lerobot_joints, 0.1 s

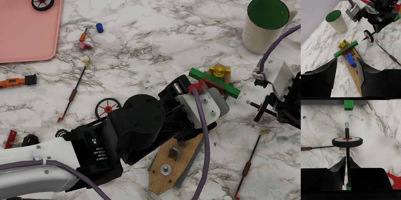R joints 7 75 43 -37 -21 -54, 252 -249 72, 29 38 -88, 88 -47 8, 8. L joints -65 84 41 29 -12 15, 239 -61 179, 62 -75 -23, -78 -55 -30, 46. Camera 1 -1 697, 41 6 -91, 4 -100 -5
{"right_j1.pos": 6.6, "right_j2.pos": 74.9, "right_j3.pos": 42.7, "right_j4.pos": -37.4, "right_j5.pos": -20.7, "right_j6.pos": -54.3, "right_grip.pos": 9, "left_j1.pos": -64.6, "left_j2.pos": 83.9, "left_j3.pos": 40.6, "left_j4.pos": 29.5, "left_j5.pos": -12.2, "left_j6.pos": 15.0, "left_grip.pos": 52}

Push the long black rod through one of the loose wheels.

{"right_j1.pos": 7.1, "right_j2.pos": 75.5, "right_j3.pos": 43.5, "right_j4.pos": -36.6, "right_j5.pos": -20.8, "right_j6.pos": -53.5, "right_grip.pos": 0, "left_j1.pos": -70.1, "left_j2.pos": 83.9, "left_j3.pos": 50.1, "left_j4.pos": 3.7, "left_j5.pos": -31.6, "left_j6.pos": -13.1, "left_grip.pos": 39}
